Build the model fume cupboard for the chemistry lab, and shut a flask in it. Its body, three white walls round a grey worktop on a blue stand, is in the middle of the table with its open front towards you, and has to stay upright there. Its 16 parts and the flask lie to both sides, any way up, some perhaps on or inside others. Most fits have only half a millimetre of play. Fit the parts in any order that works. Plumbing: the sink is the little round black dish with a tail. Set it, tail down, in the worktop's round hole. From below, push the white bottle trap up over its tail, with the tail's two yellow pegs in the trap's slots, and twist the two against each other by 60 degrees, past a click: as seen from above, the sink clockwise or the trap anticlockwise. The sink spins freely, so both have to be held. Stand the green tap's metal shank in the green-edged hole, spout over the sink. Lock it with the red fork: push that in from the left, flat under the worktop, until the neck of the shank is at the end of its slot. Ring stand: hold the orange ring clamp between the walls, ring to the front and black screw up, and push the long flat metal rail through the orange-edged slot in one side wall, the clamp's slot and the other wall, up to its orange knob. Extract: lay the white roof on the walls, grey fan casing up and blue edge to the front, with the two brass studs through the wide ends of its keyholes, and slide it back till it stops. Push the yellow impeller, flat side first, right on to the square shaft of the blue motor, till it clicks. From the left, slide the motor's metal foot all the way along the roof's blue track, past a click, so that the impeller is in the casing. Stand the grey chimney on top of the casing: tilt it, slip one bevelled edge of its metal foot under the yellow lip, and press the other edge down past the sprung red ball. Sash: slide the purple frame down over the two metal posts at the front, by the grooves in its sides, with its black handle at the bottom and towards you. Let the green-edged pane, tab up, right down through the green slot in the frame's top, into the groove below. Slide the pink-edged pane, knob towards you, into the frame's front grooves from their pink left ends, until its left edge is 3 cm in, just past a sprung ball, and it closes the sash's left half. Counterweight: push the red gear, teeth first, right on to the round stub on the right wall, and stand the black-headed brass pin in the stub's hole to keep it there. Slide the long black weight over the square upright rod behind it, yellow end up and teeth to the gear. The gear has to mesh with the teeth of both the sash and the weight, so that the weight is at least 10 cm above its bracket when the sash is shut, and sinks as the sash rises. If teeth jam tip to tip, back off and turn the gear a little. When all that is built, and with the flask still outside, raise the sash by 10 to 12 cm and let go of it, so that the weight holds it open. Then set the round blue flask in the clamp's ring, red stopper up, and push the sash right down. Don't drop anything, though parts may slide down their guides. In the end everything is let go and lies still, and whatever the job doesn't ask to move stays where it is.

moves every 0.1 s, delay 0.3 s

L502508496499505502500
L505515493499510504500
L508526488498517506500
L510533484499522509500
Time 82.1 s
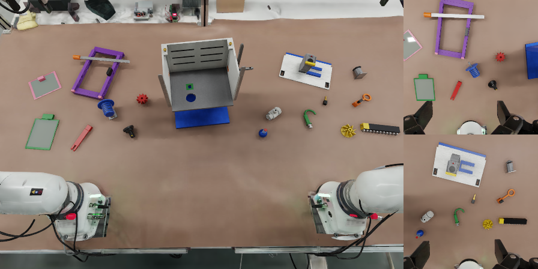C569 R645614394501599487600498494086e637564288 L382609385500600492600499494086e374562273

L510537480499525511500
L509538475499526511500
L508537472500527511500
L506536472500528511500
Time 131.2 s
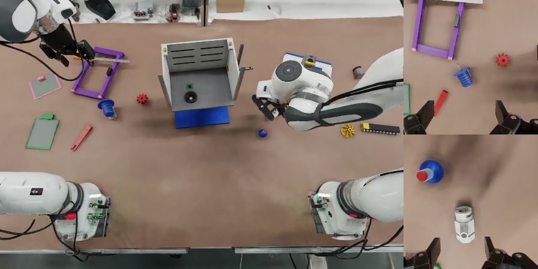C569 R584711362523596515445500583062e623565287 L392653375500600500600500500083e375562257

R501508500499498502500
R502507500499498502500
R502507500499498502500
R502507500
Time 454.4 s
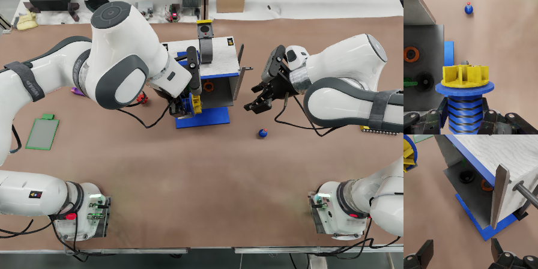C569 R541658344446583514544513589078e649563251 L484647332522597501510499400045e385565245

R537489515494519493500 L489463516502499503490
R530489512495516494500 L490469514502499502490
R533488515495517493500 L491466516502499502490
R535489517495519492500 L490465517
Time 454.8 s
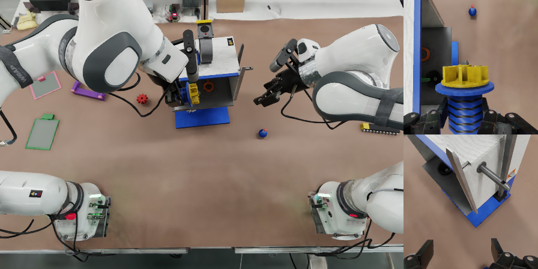C569 R552658348454587516558517579078e647564247 L482638336521598501510499400045e385565246

R529489513496516493500 L492472515
R532489516495517493500 L491472519501499502490e498496517
R535489517494519492500 L490473523500499503490e498495523
R529490515496516493500 L492478521
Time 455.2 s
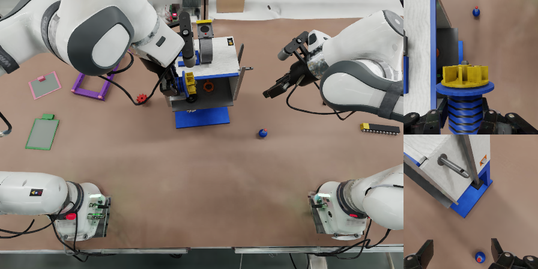C569 R562657354463591516572518567078e645564245 L480628339520598502510500401045e386565247

R531491518495517492505 L494479525
R532492520494518491505 L494480530498499502490
R526494517495516492500 L495485527
R528494522494517491500 L494493531498499502490
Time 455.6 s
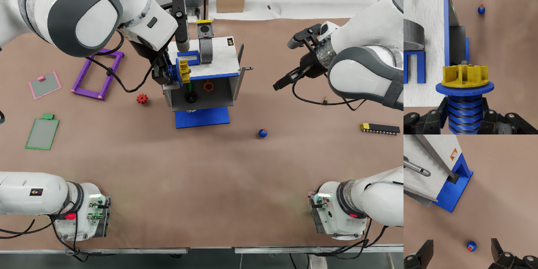C569 R572656358471594515582517554078e642564244 L476621344517598504510503401045e385564249

R530496525493519491500 L493502535498499502490
R524497522494516492500 L494506530
R527496525494517491500 L493511532498499502490
R530496526493518490500 L492513534498500502490
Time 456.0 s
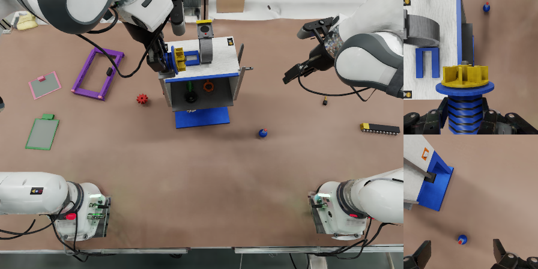C569 R582654362480597512591514539083e639563245 L473618351514599504511503401045e386563255

R524496522494515492500 L494511529
R526495524494517491500 L494515532499501502490
R528495525494518491500 L494518534
R522496521495515492500 L497516530501501501490
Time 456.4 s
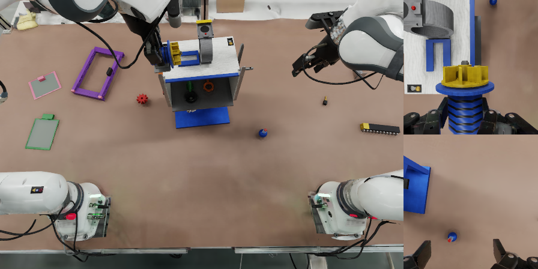C569 R590654367488599508596510525083e636562250 L469621358512599503512502401045e386563260

R519496520496513493500 L500517530501500501490
R515496518496511494500 L502517528
R511496514497509494500 L504514524
R506495511499506495500 L507514522500500500490
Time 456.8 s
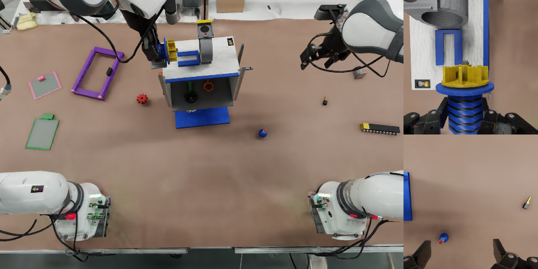C569 R599654371495600502599505509083e634561256 L466626365509600502512501401045e386563266

R501496508500503496500 L509512520
R499496506501502497500 L511511519
R498496505501502497500 L511509516
R499496504501502497500 L513507513
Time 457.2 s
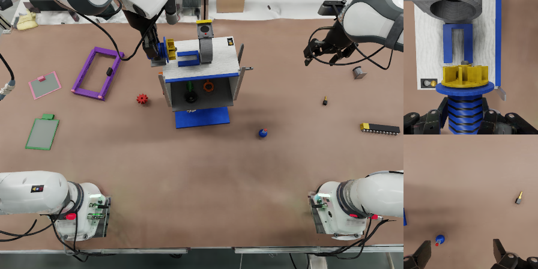C569 R603654374498600499600502502083e633561261 L465631370508600502511501401045e386563271

R499496504501502497500 L514506511
R498497504 L516505510
R499498503 L517505509501498500490
R500499502 L518505509
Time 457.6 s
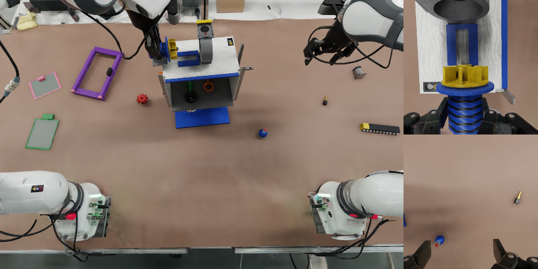C569 R603653375499600499600501501083e633561261 L465633372508600502510501401045e386563275

L516505509
L513504508
L511503508
L510503507
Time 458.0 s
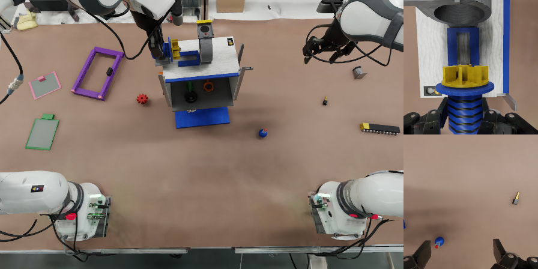C569 R603652376500600499600500500083e633561262 L468633372507600502511501401045e386563277

L509502507
L509502507
L509503505
L508503503
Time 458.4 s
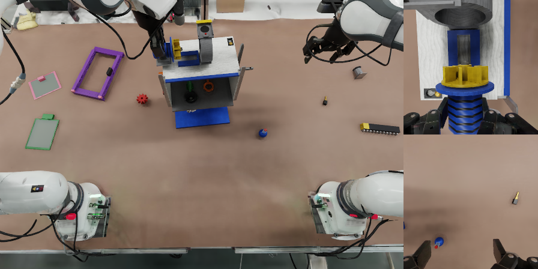C569 R603653376500600499600500500083e633561262 L468634373507600502511501401045e386564278

L505502501
L503500500
hold
L499498499
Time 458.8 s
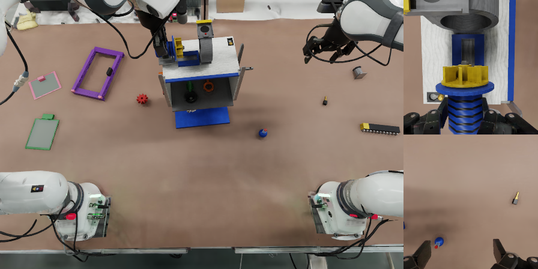C569 R603653376500600499600500500083e633561262 L470634374508600503512502401045e386564280

L498499499
L497500499
L497500499
L497500499
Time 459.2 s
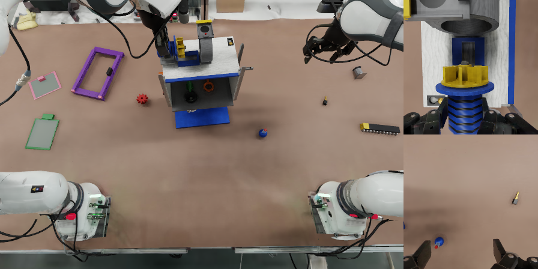C569 R603653376500600499600500500083e633561262 L471634375508600502512501401045e386564281

L497500499
L497500499
L497500498
L498500498
L498500498
L501501498
L503503498
L504503498
L506504499
L508505500
L508506501
L507506501
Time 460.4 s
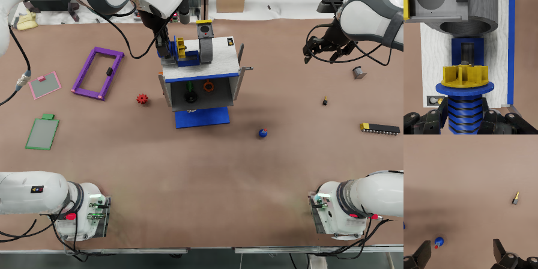C569 R603653376500600499600500500083e633561262 L472634374508600503512502401045e386564281

L506506502
L506505502
L505505502
L505505502
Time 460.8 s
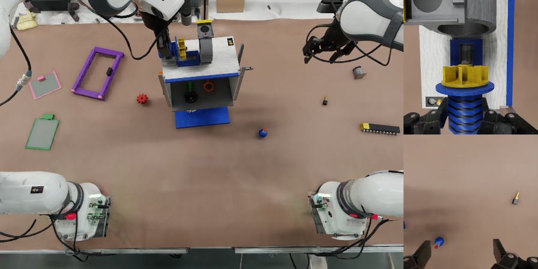C569 R603653376500600499600500500083e633561262 L472634374507600503512502401045e386564281

L505505502
L505503503
L504501503
L502499502
L501498501
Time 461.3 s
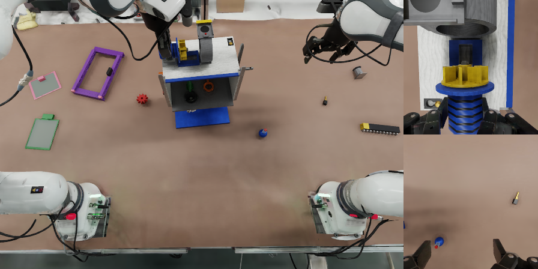C569 R603653376500600499600500500083e633561262 L473636374507600502512502401045e387564282

L500498501
L500498501
L500498501
L500498501
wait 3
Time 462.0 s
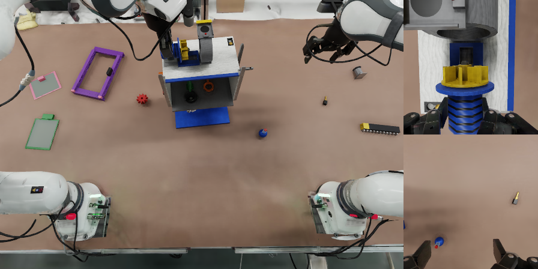C569 R603652376500600499600500500083e633561262 L474636374508600503512502401045e387564282

hold
hold
L500500500
L501500500
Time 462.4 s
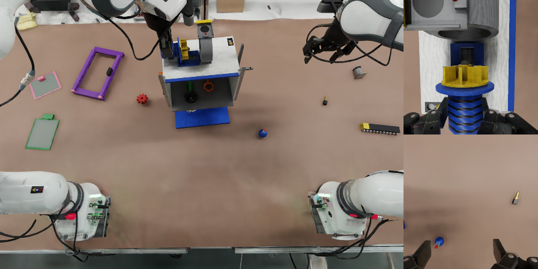C569 R603652376500600499600500500083e633561262 L474636375508600503512502401045e387565283

L502500500
L503500500
L504500500
L505499500
L506499499
L507499500
L509499500
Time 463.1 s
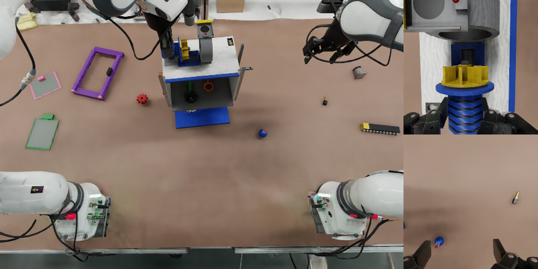C569 R603653375500600499600500500083e633561262 L474636375508600503512502401045e387565283

L510499500500501499490
L512498501
L512498501500501498490
L511498501
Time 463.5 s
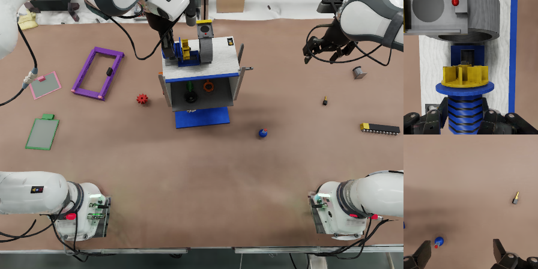C569 R603652375500600499600500500083e633561262 L475636375507600503512502401045e387565285

L508498500
L507498500
L506498500
L506498500
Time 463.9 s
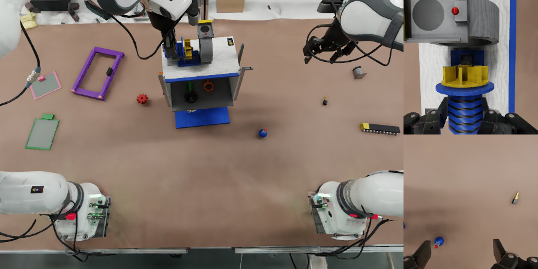C569 R603652375500600499600500500083e633561262 L477636375508600502512501401045e387565286

L506498500
L506498500
L505498500
L504499500
L503499500
L503499500
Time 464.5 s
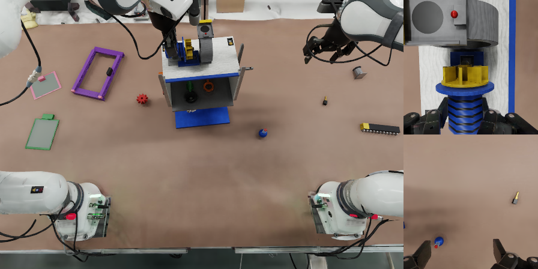C569 R603652375500600499600500500083e633561262 L478636375508600502511501401045e387565286

L503499500
L502499500
L502499500
hold
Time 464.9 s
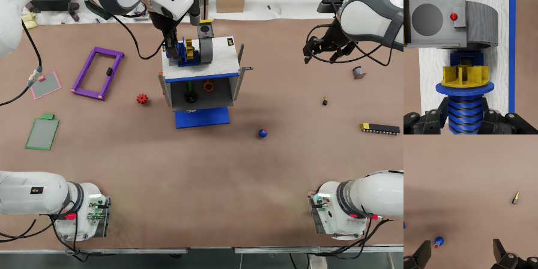C569 R603652375500600499600500500083e633561262 L478636375508600502511501401045e387566287

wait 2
L503499500
L506499501
L509499501
L511499501500500499490
L512499501
L512499502
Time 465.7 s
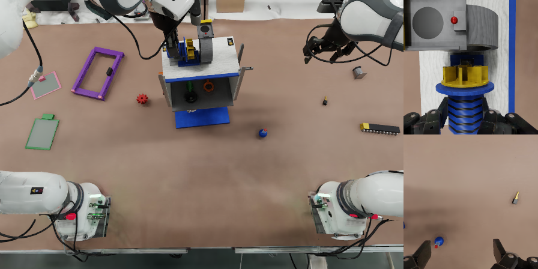C569 R603652375500600499600500500083e633561262 L479636375509600503511501401045e387566287

L509499502
L509499502501501499490
L508499502
L508500502
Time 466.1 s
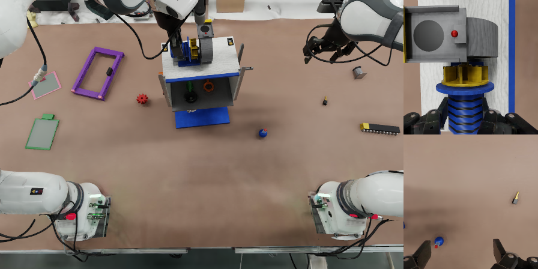C569 R603652375500600499600500500083e633561262 L482636375510599502512501401045e388566289

L509500502
L507500502
L505500502
L503500501
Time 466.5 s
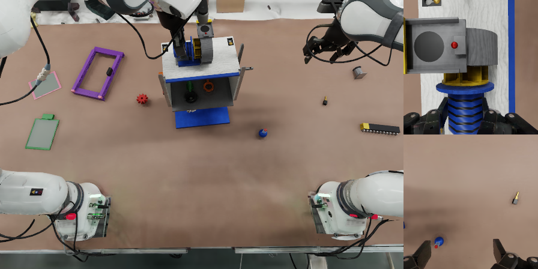C569 R603652375500600499600500500083e633561262 L485636375511599503512501401045e388567290

hold
hold
hold
hold
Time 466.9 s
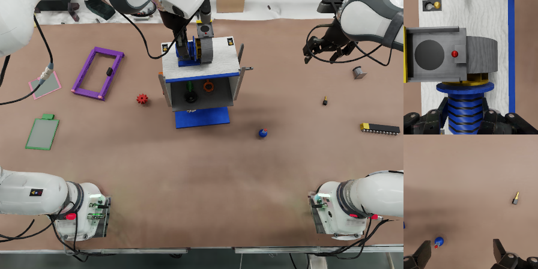C569 R603652375500600499600500500083e633561262 L486636376512599503511501401045e389567292

L498500501
L501499501499500499490
L504499501499499497490
L507499501499499496490
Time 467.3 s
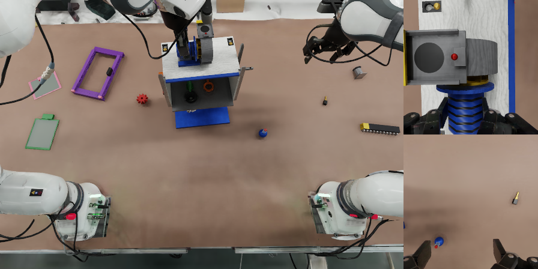C569 R603652375500600499600500500083e633561262 L487636376511599503511502401045e389568292

L509499501499499496490
L510499501499499496490
L510499501499499496490
L511499500499500496490
L511499500499500497490
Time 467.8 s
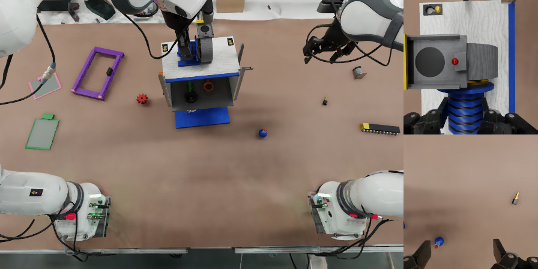C569 R603652375500600499600500500083e633561262 L488636376512599503512502401045e389568293

L509499500
L507499500
L506499499
L505499499
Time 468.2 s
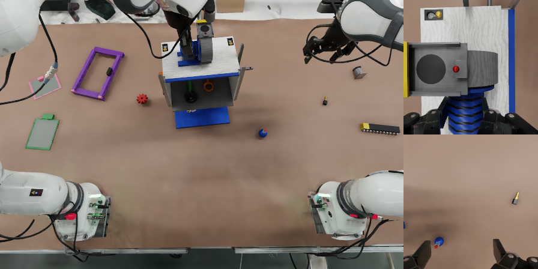C569 R603652375500600499600500500083e633561262 L490636376514599503512501401045e389568294

L505499499
L505499499
L505499499
L505499499
L505499499
L505499499
L505499499
L505499499
L505499499
L502499499
L500500499500500500490
L500500499500500500514
L500500499500500500514
L500500499500500500514
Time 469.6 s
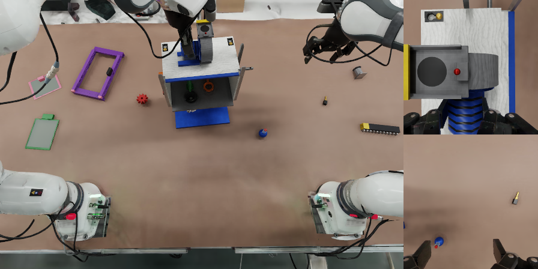C569 R603652375500600499600500500083e633561262 L490636377515599502512501401045e389568294

L497501498500500501508
L490509497498500503500
L487513497498500504500
L487513497498500504500
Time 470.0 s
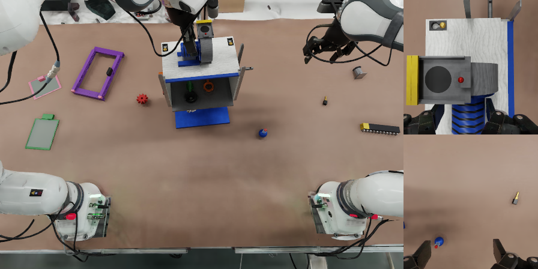C569 R603652375500600499600500500083e633561262 L493632377518598504512502401058e389569294

L489510498499500503500
L491506499
L494502499
L495499499
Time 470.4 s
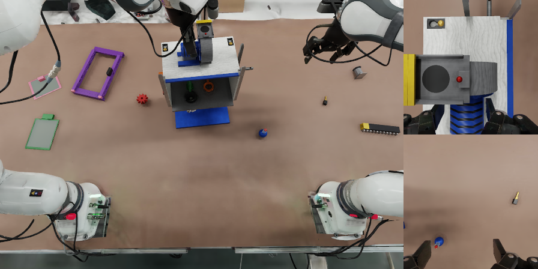C569 R603652375500600499600500500083e633561262 L492635377516599502512500401058e389569295

L496498500
L496497500
L496497500
L496497500
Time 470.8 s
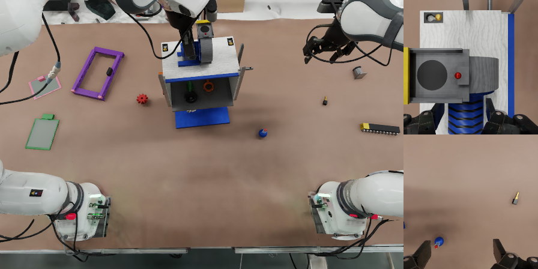C569 R603652375500600499600500500083e633561262 L491636376515599502513500401058e389569295

L497498500
L498499499
hold
hold
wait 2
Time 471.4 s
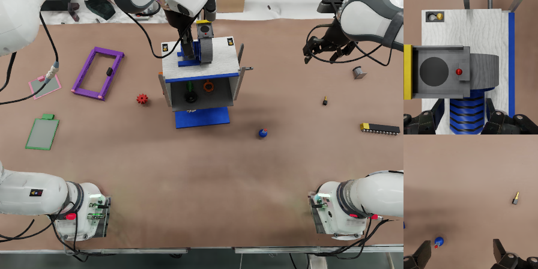C569 R603652375500600499600500500083e633561262 L490635377514599503512501401058e389568294

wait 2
R510507506 L500489500
R521513511498499500500 L498478500
R532520516497498500500 L497469499
R539525521496498500500 L496463499
R542528526496498499500 L497461498
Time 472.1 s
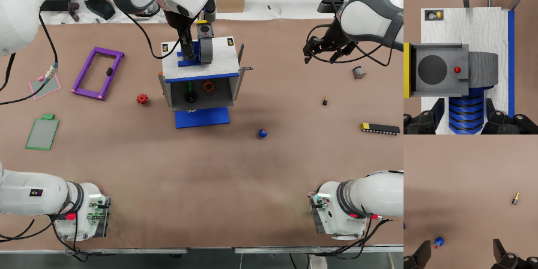C569 R604653376500600500600500500083e633561263 L490635376514599503512502401058e389568293

R531524522496498498500 L500471498
R531524523496498498495 L501476498497501498500
R532523525496497497495 L502479498497501498500
R538523528496497497495 L501479498497501498500
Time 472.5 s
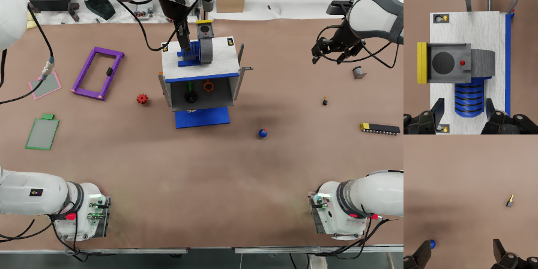C569 R614658379498600497600502501083e634561265 L488626377513599505512503401058e389567292

R534519526496497497500 L502481498497501498500
R537521527496498496500 L497489498497498498500
R539523529495497496500 L491496497496494498500
R542525530495497496500 L485502497496492499500
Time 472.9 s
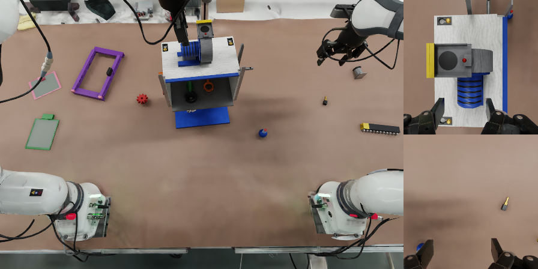C569 R621664382497600495600503501078e635561271 L487621376513599505512504401058e389567291

R536522527496497496500 L485503497497492499500
R538523528496497496493 L479506495497489500500
R539524528495497496493 L474508494497486500500
R543526529495497496493 L469510495498483500500
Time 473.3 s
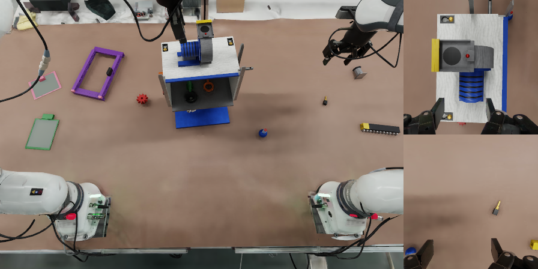C569 R632670388497600491600503502078e636563280 L484620377513599504515502401058e388567290

R537522526496497496500 L474508496499485499500
R539524526495497496500 L473509496499484499507
R540525527495496496500 L472509496499483499507
R544526529495496496500 L468511496499482499506
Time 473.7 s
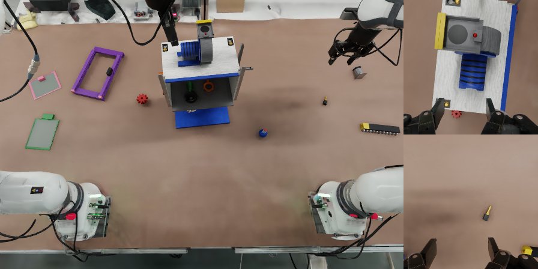C569 R641675392498599489600502503071e637565288 L476623377511599503526500403058e387565285

R538523525495497497500 L475508497500485499500
R540524525495497497494 L474508497500485499500
R541525525494497497494 L474508497500484498500
R544527526494496497494 L471509497499482498500
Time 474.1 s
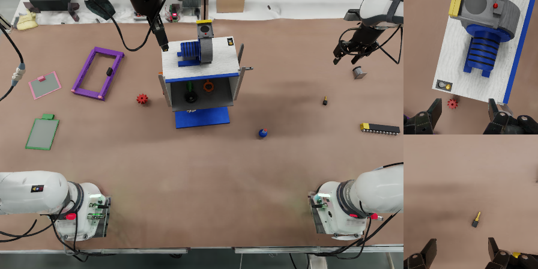C569 R651681398499599486600502504071e639568296 L466626376509600503539499408065e386564278

R537523522494497497500 L476507498500485498500
R539525522493497497500 L475507497500485498505
R540526522493497497500 L475507497500484498505
R544527523493496497500 L472508496499482498505
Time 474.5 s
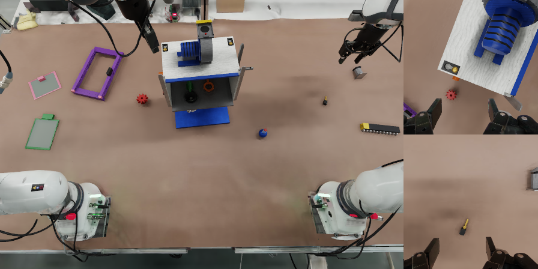C569 R660686403499599485600502505065e641572304 L457630376508600503551499414065e385563272

R538523520493497497500 L478506497500485498500
R539525520493497497493 L477506498500485498500
R540526521493497497493 L476507498500484498500
R544528523493496497493 L472508497500483498500
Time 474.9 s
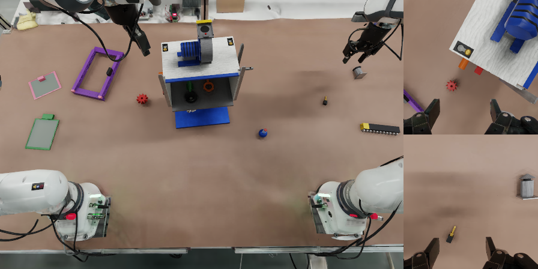C569 R668691407500598482600501506065e643576312 L450632376506600503561499421070e385563268

R538525519493497497500 L479505498500486498500
R540526519493497498500e521540535 L478505498500485498505
R541528520493497498500e523544535 L477506498500484498505
R545529522493497498500 L474507498500483498505
